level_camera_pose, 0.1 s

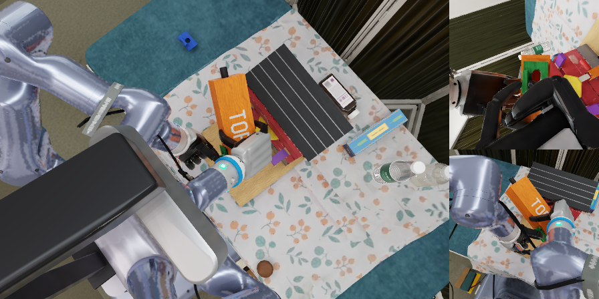R 32 780 174, -39 44 81, 92 25 31, 76, tips -36 50 130, -36 142 138, -33 84 80, -50 84 71, -68 90 65. L -6 792 94, 95 28 -11, -22 91 36, 8, tips 45 75 126, 49 109 132, 39 83 80, 54 85 69, 70 91 59. Camera 1108, 0 99 16, 100 0 0
R508695293461544581592525531076t500500500i500500500m500500500r500500500l500500500 L498698274595528489478591536008t500500500i500500500m500500500r500500500l500500500

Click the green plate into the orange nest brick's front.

R508695293461544581592525531030t500499500i500499500 L500698274595528489478591536000i500501500
